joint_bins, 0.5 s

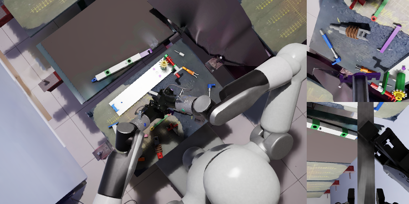R joints 128 39 -92 -114 -6 -28 67, 395 -2 334, 55 35 -76, -40 91 12, 29. L joints -137 40 126 -107 53 -43 18, 361 -1 260, 3 -66 -75, 84 42 -34, 24. Camera 329 67 1302, 6 -5 -100, -63 -77 0

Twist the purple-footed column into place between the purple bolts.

140 141 134 122 152 125 139 105 128 128 128 128 128 128 128 0
